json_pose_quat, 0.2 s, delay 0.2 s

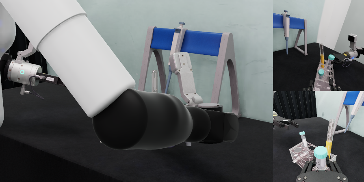R 470 -118 97, 39 91 -13, 92 -39 0, 26. L 415 70 132, 58 -79 -20, -76 -62 22, 45. Camera -383 -840 410, 72 66 -23, 68 -74 1
{"right": {"position": [0.470, -0.118, 0.097], "rotation": [0.363, -0.627, -0.416, -0.549], "gripper": 0.026}, "left": {"position": [0.415, 0.070, 0.132], "rotation": [0.346, 0.727, -0.268, 0.529], "gripper": 0.045}}

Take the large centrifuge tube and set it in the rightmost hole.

{"right": {"gripper": 0.046}}
